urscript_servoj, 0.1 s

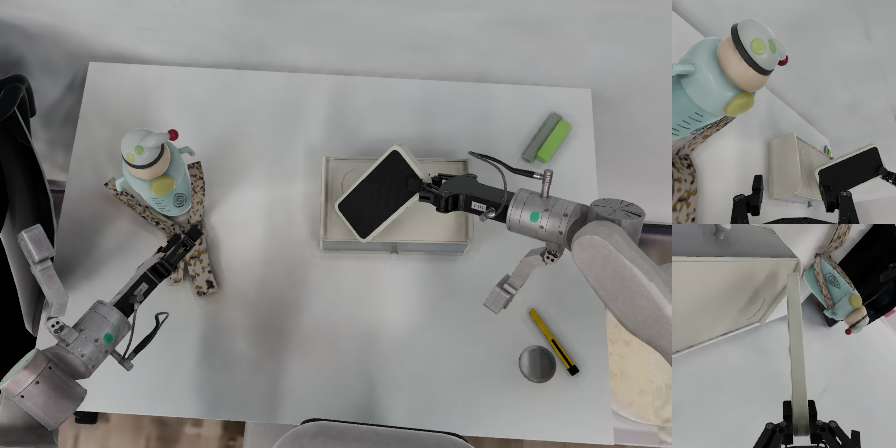R joints 37 55 -44 -106 -82 -39 -6, 450 -61 215, 37 83 -41, -59 55 59, 13. L joints 44 29 -33 -132 -101 38 5, 357 262 181, 84 -45 -30, -2 -57 82, 55. Camera 111 32 1081, 30 2 -95, 7 -100 0
servoj([0.6478, 0.9663, -0.7669, -1.8499, -1.4356, -0.6872, -0.1067]) # right
rq_move(208) # right
servoj([0.7735, 0.5040, -0.5841, -2.3050, -1.7619, 0.6717, 0.0802]) # left
rq_move(54) # left

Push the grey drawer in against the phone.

servoj([0.8360, 0.9005, -0.8199, -1.7563, -1.6026, -0.8637, -0.2507]) # right
rq_move(255) # right
servoj([0.6870, 0.5052, -0.3988, -2.3270, -1.8844, 0.6359, 0.2628]) # left
rq_move(73) # left
